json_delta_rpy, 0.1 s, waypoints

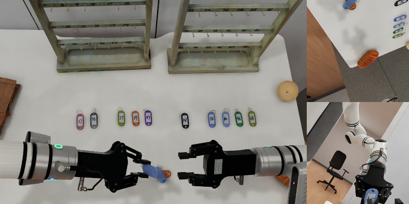R 236 -83 310, -5 100 7, 83 0 56, 36. L 234 -4 292, -2 -88 -47, 93 -18 31, 20. Camera 151 3 866, 36 -5 -93, -2 -100 4

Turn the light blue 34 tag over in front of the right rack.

{"right": {"position": {"x": -0.3, "y": 4.0, "z": 0.9}, "rotation": {"roll": 0.4, "pitch": 0.2, "yaw": 0.1}}, "left": {"position": {"x": -4.1, "y": -2.9, "z": 14.5}, "rotation": {"roll": -1.3, "pitch": 0.1, "yaw": 0.3}, "grip": 0.25}}
